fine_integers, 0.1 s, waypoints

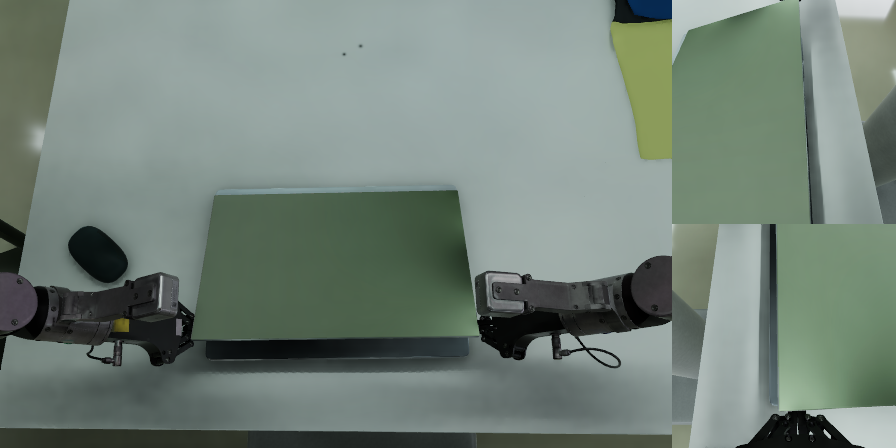R 282 -140 72, -1 65 -76, 100 1 0, 0. L 268 213 68, 4 -64 -77, -100 -9 2, 0. Camera 138 4 864, 33 4 -94, 3 -100 -4
28162,-14013,7237,-18085,-18165,-6577,0,26841,21300,6845,19043,-17349,6781,0

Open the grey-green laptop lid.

28680,-13492,8882,-17985,-18126,-6768,0,27442,20709,8690,18883,-17328,7034,0
